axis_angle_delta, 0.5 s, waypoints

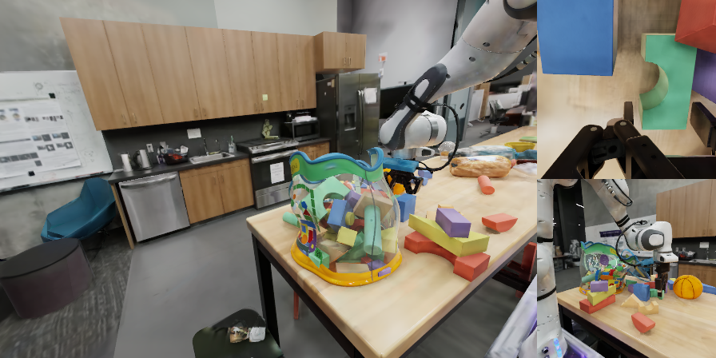R 445 -263 29, 1 0 -100, 100 5 1, 55. Camera 55 550 400, 82 -49 -30, -54 -83 -10

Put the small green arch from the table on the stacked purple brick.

position: 0.0 0.0 0.0; rotation: 0.89 0.38 -0.26 1.0; gripper: 1.1
